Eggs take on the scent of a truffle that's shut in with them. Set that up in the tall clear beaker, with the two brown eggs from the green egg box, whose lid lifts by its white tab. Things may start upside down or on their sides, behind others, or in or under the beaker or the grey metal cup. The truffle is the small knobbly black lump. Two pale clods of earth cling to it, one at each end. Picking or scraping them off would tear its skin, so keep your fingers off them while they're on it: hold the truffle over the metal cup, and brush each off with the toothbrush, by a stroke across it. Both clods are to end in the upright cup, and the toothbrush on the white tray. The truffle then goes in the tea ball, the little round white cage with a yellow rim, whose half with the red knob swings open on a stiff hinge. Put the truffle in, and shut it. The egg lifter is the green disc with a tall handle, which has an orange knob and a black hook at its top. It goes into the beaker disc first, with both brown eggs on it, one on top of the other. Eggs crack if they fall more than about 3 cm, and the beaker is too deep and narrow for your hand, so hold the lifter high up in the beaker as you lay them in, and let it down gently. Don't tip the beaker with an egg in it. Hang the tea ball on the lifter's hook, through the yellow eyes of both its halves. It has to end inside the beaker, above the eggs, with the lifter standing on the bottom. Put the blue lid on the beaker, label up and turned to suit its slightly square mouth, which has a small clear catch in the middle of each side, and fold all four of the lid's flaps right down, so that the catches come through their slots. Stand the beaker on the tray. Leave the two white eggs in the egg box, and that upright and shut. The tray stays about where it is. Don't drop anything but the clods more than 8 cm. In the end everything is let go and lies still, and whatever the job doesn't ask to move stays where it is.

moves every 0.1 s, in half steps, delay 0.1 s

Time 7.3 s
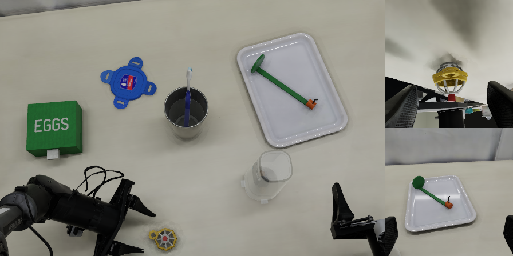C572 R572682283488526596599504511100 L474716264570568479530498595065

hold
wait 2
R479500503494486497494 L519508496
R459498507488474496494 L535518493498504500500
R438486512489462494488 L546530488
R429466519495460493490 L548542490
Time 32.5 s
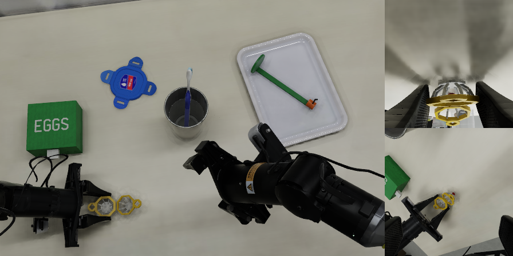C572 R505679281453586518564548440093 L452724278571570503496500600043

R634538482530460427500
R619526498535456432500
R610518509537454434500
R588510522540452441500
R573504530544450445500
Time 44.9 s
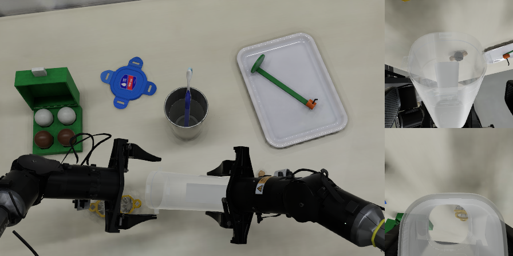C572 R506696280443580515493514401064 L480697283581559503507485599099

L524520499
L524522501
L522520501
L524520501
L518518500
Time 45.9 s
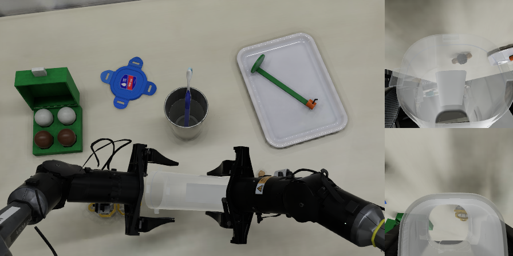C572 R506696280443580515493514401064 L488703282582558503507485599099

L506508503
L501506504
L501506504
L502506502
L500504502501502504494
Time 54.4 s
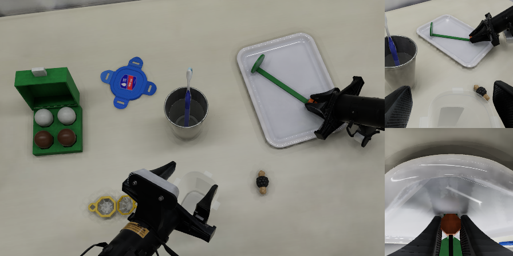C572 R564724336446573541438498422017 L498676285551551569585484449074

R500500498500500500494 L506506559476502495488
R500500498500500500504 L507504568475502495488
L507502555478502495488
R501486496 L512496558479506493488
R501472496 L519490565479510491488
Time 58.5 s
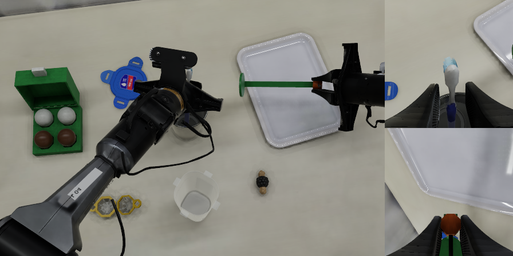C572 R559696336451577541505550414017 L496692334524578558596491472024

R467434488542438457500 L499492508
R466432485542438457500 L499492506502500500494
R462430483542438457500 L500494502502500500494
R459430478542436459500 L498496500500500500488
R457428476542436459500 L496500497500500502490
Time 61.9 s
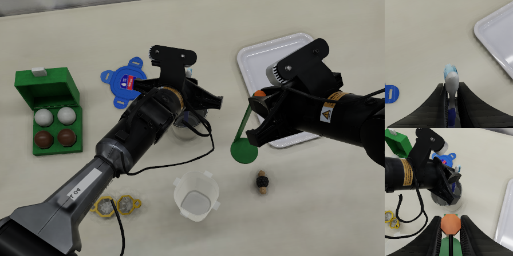C572 R517643303446572543573515567017 L496691334524577559596491473009

R423466395520456485500
R419476400514466488500
R414494418509482493500
R412512438505494497500
R440538468
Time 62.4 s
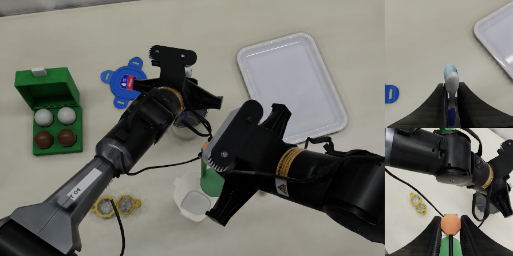C572 R500638284440571537554502584017 L496691334524577559596491473009

R463552489
R488540502
R499528506
R503512505
R503508505
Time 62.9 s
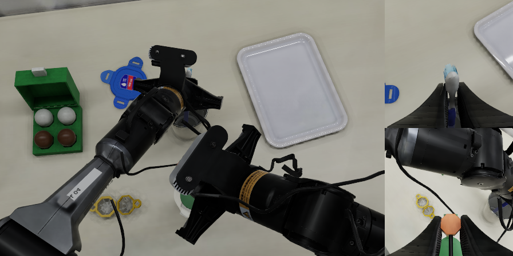C572 R493644281440571537554502584017 L496691334524577559596491473009

R506510503
R506510503
R504508503
R504502503
hold
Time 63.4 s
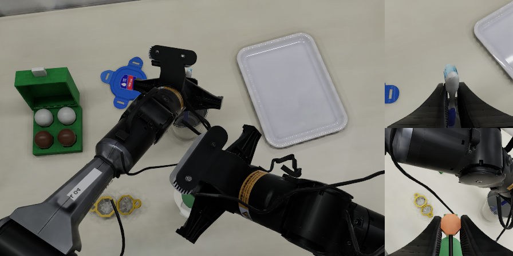C572 R494645281441572538555501583017 L496691334524577559596491473009

hold
R501516504502506500500
R503534508502510500500
R503548508502516500500
R503550506502520502500
R505554505501532504500
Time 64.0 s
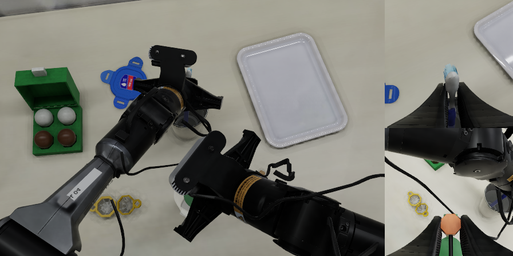C572 R494652282445572542560500580017 L496691334524577559596491473009

R507560507501540504500
R507564509499546504500
R507570511500548502500
R507572509500550500500
R513574510500552498500
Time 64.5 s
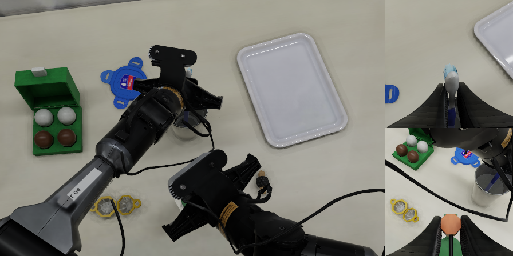C572 R495666282458570557581502558017 L496691334524577559596491473009

R519572511501552496500
R521570511501552496500
R517548508501536496500
R517542508501532496500
R517540506503528496500
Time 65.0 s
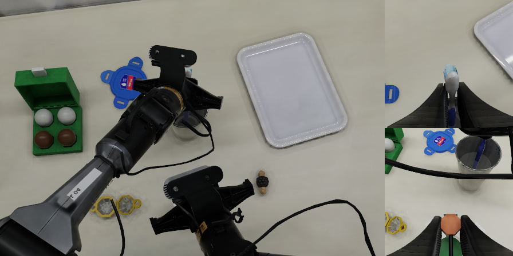C572 R495677283473571565593503535017 L496691334524577559596491473009

R517540506503528496500
R517536506503520494500
R515528506503514494500
R513522506503510494500
R513520506503508494500
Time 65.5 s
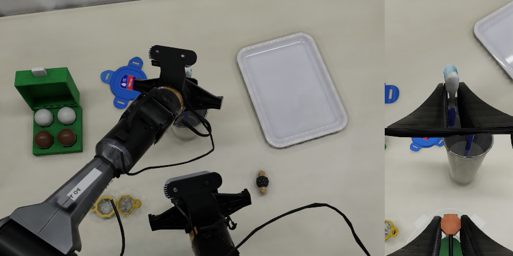C572 R496684283481571568597503524017 L496691334524577559596491473009

R511516506503506494500
R511516506503504494500
R509518505503504494500
R507518505503504496500
R508514503
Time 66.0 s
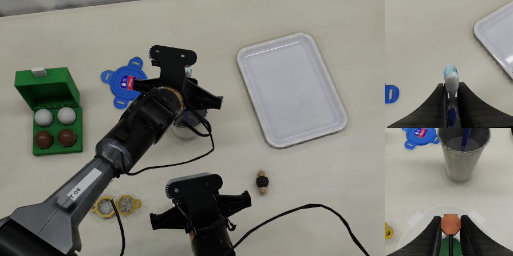C572 R497687283483571568598502522017 L496691334524577559596491473009

R508508503
R508504503
R508504503
R508504503
R508504503
R506502503
R506502503
R508502503
R508502503
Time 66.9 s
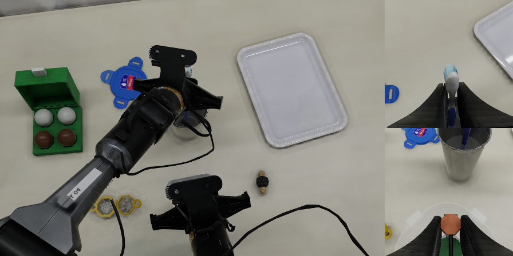C572 R497688283483571569598502522017 L496691334524577559596491473009

R506502503
R506502503
R504502503
hold
hold
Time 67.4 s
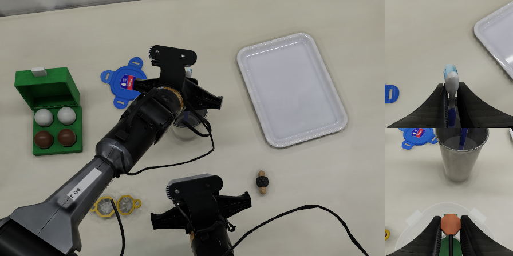C572 R497688284484570569598502521017 L496691334524577559596491473009

hold
R500502500500500498514 L498474500
R500502500500500498507 L496448501
L495420503
L495402503
R502484484 L495396503
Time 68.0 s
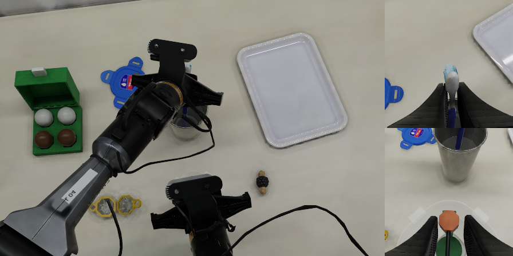C572 R497688284485570570598501520024 L496682335523577559596492472009

R506468469 L494398503
R510454455 L494400501
R507442448 L492400501
R501452466497500508500 L492400499
R496466481497500510500 L494400497496500497500
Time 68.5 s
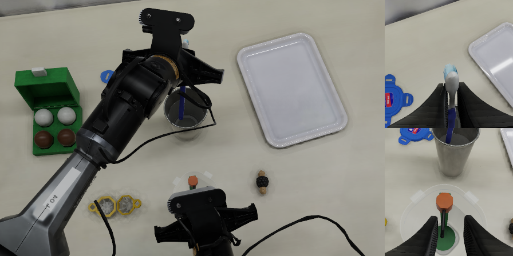C572 R500684278488570570598496521024 L494664336523577560596492473009

R493478493499500510500 L511430491486494482500
R492480497499500510500 L526462485476486468500
R492480497499500510500 L537508481465480461500
R492480497499500508500 L541532479457476458500
R508476515500490498500 L539548479455476460500
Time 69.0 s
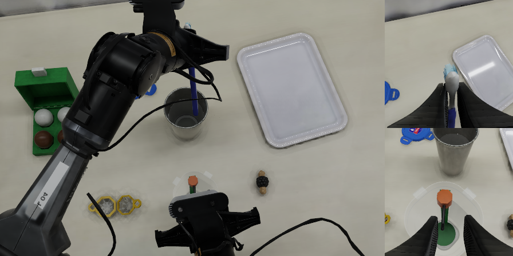C572 R500682277487571569598498521024 L497652334531578554595475482009

R526474532502480486500 L535554479453474461500
R553472556504466470506 L531562480450474465500
R573476568503454460506 L527572477448474469500
R585486574500444456508 L524582475445474472500
R587492572498440453505 L520586472445474474500
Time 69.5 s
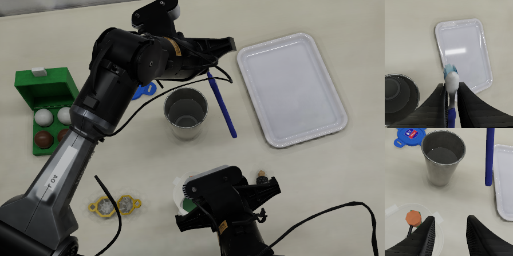C572 R510675286486572568592483536030 L503662331543583536587451511009

R574506567504438452500 L518582470445472474500
R562518561511440451500 L516578470447470475500
R544522546514450457500 L516570472451466473500
R532520535515460464500 L515562476453464471500
R515512520511474479500 L514548484461462473500
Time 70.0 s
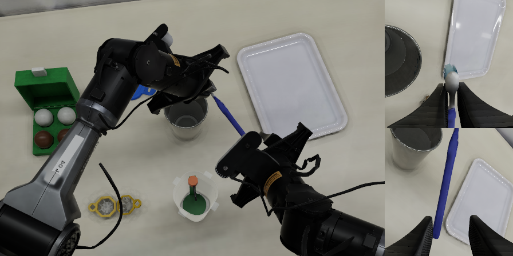C572 R525677299487575565562455564033 L505678324551585516572448546009

R505506511507486491500 L512536487469462474500
R497502504504492499500 L509520495480474481500
R496502501 L506502499491484489500
R494502501 L504490503499494494500
R494502501 L504490503501496496500
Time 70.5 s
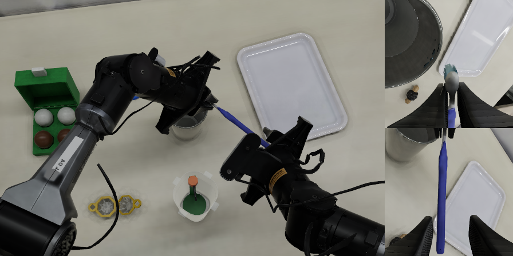C572 R527678301487573567554449567033 L506685322558581512556451566009

R496500501 L504492503
L504494503
L504494501
L502496500
hold
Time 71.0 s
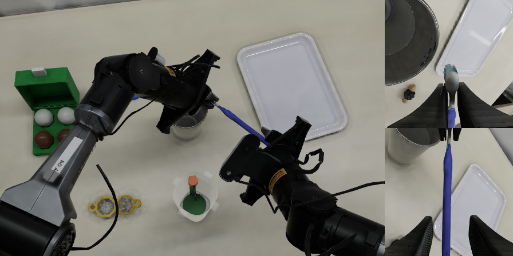C572 R526678301486573567553449567033 L507684322558580513555450567009

hold
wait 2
R499514510498502500500
R496526518498504500500
R495530520
R494532517498504500500
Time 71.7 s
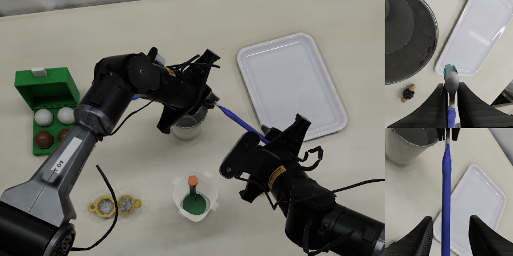C572 R526679303486573567554449567033 L507684322559580513554449567009

R494528515
R494526513
R497520510
R497520510
R496520512
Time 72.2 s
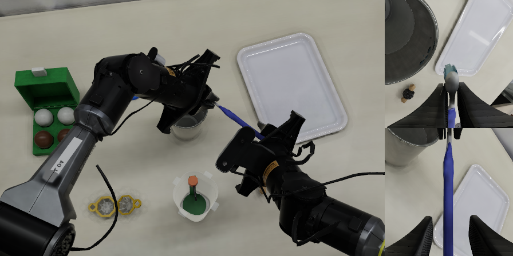C572 R526683305486573567555449566033 L507684322559580513554449567009

R496522512
R499518510
R499514504
R500510502
R500510500
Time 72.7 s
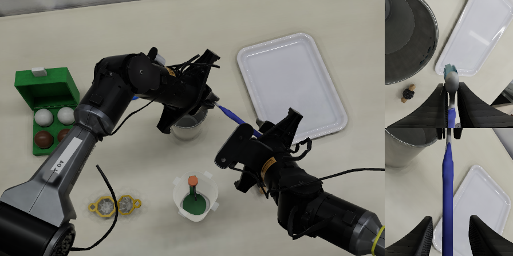C572 R525685307486573567555449566034 L507684322559580513554449567009

R498510500
R500510500
R500506500
R500502498498502500494
R500500498500502500494
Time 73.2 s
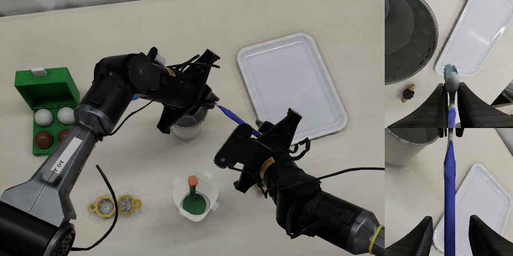C572 R525686307487573567555449566031 L507684322559580513554449567009

R500500498500502500488
R500498498500502500488
R502498498500502498488
R500498500500500498489
R498498500500500500491
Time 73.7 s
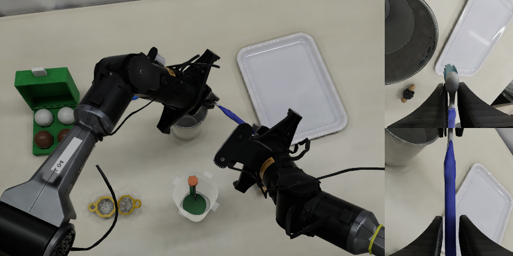C572 R525686307487573567556450566013 L507684322559580513554449567009

R500498500500500500494
R500498500500500500495
R500498500500500500495
R500498500500500500504
hold
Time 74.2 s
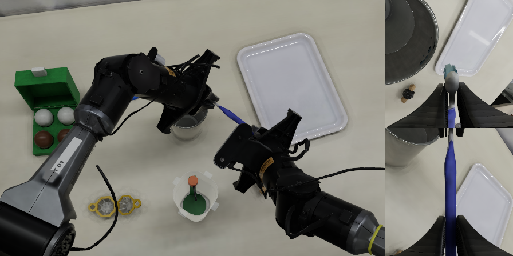C572 R525686307487573567556450566010 L507684322559580513554449567009

L500500500500500500515
L500500500500500500515
L500500500500500500510
hold
L490486499
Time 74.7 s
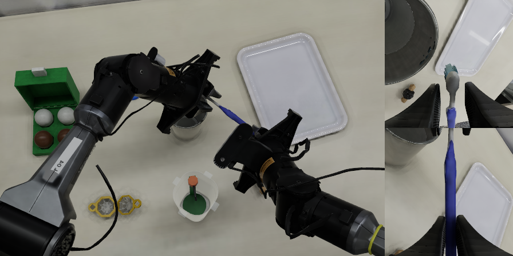C572 R525686307487573567556450566010 L507684322559580513554449567023

L478472495
R520498515500508500500 L467456491501500490500
R541500528500516500500 L459446486502502482500
R574500546500528500500 L462450485503504476500
R597500556500536500500 L468454484503506476500
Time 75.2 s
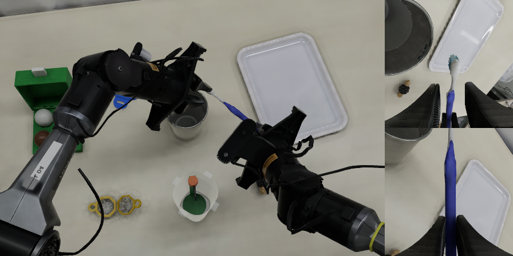C572 R530686311492573567560450562010 L501675323565574517548443567023

R614500556500542500500 L496486469500512488500
R620498553500542500500 L520514456494518501500
R625498545502544500500 L549548438489528519507
R628496538502544500500 L565568424488536529507
R629496528502542500500 L576588432495542540509
